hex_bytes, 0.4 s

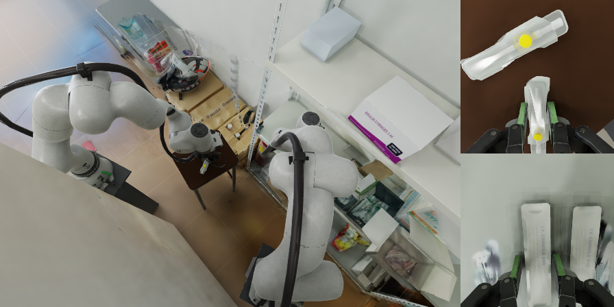R 356 1189 520, 10 99 9, 65 0 -76, 44. L -122 1211 449, 0 100 0, 94 0 -33, 29. Camera 1938, 0 93 37, 100 0 0

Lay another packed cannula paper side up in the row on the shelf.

7AE7CD6008287F57F486A7FF7F87A47FB7F5800FEC
